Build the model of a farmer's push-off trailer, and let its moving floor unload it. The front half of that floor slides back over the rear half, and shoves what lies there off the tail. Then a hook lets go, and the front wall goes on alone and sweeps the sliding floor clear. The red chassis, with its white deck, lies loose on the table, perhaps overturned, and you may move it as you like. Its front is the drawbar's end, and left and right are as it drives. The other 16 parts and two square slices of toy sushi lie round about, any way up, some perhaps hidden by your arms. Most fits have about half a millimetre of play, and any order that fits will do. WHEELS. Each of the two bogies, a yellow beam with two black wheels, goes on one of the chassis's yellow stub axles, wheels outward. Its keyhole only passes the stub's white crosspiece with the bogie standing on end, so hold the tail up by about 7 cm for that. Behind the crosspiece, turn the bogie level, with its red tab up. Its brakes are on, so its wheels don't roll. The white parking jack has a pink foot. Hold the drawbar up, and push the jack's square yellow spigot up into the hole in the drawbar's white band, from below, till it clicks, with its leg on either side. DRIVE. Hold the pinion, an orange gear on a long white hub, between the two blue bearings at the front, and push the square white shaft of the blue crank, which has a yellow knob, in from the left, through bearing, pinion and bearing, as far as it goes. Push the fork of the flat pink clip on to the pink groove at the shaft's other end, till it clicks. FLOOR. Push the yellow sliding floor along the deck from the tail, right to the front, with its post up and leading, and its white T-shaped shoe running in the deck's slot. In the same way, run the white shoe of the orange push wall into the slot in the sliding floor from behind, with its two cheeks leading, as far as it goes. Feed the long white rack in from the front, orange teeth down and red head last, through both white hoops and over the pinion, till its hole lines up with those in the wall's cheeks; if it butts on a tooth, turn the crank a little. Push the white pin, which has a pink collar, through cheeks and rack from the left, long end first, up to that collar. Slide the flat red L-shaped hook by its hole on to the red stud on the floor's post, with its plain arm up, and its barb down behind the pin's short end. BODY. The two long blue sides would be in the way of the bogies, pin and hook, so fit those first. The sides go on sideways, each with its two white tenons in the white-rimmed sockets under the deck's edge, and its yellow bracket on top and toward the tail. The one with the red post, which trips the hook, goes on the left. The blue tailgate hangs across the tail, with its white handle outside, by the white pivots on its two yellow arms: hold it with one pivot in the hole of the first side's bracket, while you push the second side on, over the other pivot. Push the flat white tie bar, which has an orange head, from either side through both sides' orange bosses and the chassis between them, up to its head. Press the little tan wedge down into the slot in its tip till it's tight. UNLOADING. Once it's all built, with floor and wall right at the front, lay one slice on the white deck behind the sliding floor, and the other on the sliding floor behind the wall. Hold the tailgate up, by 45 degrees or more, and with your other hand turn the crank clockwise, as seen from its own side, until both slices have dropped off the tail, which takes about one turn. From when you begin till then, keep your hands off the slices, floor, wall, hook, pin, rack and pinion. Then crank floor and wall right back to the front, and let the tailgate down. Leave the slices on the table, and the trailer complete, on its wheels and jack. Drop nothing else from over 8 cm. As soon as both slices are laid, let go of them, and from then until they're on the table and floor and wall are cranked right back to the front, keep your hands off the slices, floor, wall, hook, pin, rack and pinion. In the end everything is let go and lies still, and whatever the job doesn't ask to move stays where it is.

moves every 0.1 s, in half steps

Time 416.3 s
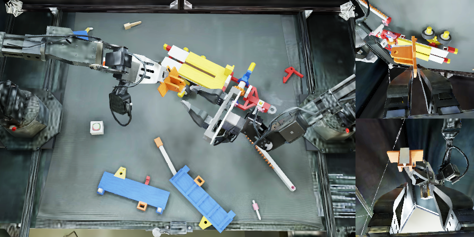C569 R505690339414501551450491414037 L492695357556581520421543544005

R525502441484480493500 L493538574513498522496
R509502437478476490500 L493540581514498524496
R501504451482480490500 L493532562511498519496
R497500453483480491500 L493530562512498516496
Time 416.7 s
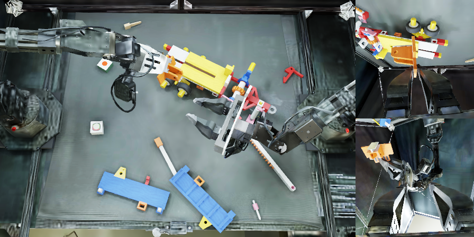C569 R507689330409510539459483410037 L491701368546585526417530546005

R494492448483478494500 L492534568514500520496
R495490445481478495500 L491536575515500521496
R495484438478474494500 L489536579517498520496
R496482435478472494500 L490538581518498522496
